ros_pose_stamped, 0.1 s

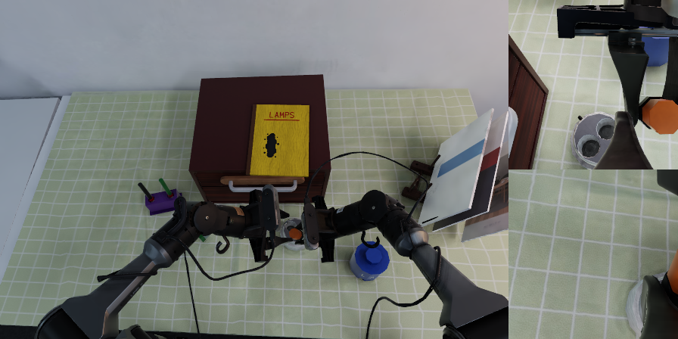R 256 -37 162, 0 64 -77, 99 13 10, 24. L 250 -1 228, 17 -72 -67, -99 -13 -11, 47. Camera 3 -11 945, 47 10 -88, 7 -99 -8
right_pose: {position: {x: 0.2557, y: -0.0367, z: 0.1624}, orientation: {x: -0.608, y: -0.718, z: -0.257, w: 0.219}}
right_gripper: {position: 0.0239}
left_pose: {position: {x: 0.2501, y: -0.0011, z: 0.2278}, orientation: {x: 0.675, y: -0.617, z: 0.334, w: 0.227}}
left_gripper: {position: 0.0465}

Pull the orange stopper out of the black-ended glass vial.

right_pose: {position: {x: 0.2557, y: -0.0367, z: 0.1624}, orientation: {x: -0.609, y: -0.718, z: -0.257, w: 0.220}}
right_gripper: {position: 0.0000}
left_pose: {position: {x: 0.2481, y: -0.0033, z: 0.2276}, orientation: {x: 0.673, y: -0.619, z: 0.332, w: 0.230}}
left_gripper: {position: 0.0457}
